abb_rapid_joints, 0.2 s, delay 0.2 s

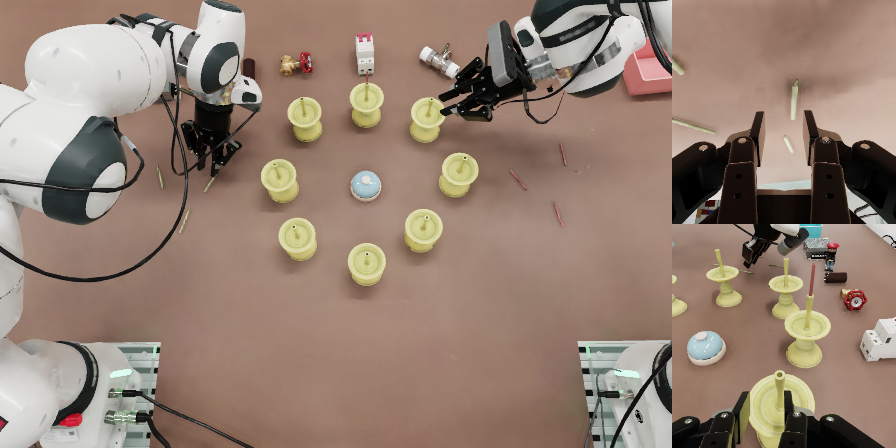R joints 1 28 21 -118 70 139 -130, 536 -169 122, -2 79 -62, 100 1 -1, 31. L joints -37 40 15 -102 -7 107 9, 445 341 35, -51 27 -82, -47 -88 0, 31. Camera -36 21 1051, 32 4 -95, 0 -100 -4
T_ROB_R: MoveAbsJ [0.8,28.4,21.5,-117.9,70.3,138.8,-130.1], vmax, fine, tool0;
T_ROB_R: g_MoveTo 31.2;
T_ROB_L: MoveAbsJ [-36.6,40.2,14.7,-102.4,-7.3,106.8,9.1], vmax, fine, tool0;
T_ROB_L: g_MoveTo 31.3;

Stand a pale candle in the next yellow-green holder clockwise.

T_ROB_R: MoveAbsJ [2.1,33.2,22.6,-115.0,73.1,142.9,-132.7], vmax, fine, tool0;
T_ROB_R: g_MoveTo 31.6;
T_ROB_L: MoveAbsJ [-37.2,39.6,14.5,-106.0,-7.6,110.6,9.4], vmax, fine, tool0;
T_ROB_L: g_MoveTo 32.2;
